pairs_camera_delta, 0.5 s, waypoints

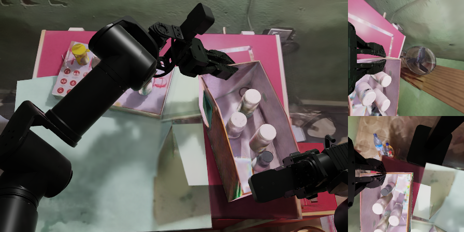R 240 152 748, -6 32 95, -29 -91 29, 5. L 155 -124 863, 82 12 57, 23 83 -50, 9. Camera 851, 2 -38 -93

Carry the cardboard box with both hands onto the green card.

R: position x=+0 y=-14 z=-28 rotation rx=+0.6 ry=-0.2 rz=+0.3 grip=-5 | L: position x=+2 y=-9 z=-29 rotation rx=-0.1 ry=+0.4 rz=+0.2 grip=-9
